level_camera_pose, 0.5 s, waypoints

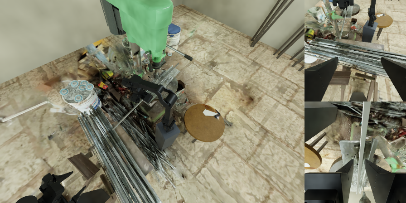R -65 818 536, 23 94 26, -78 1 63, 22. L -331 654 -23, 44 64 62, 80 3 -60, 86. Camera 896, 0 86 51, 100 0 0
R484705384523594526422501563022 L417664244544564562580503440086

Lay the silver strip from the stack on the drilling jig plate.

done
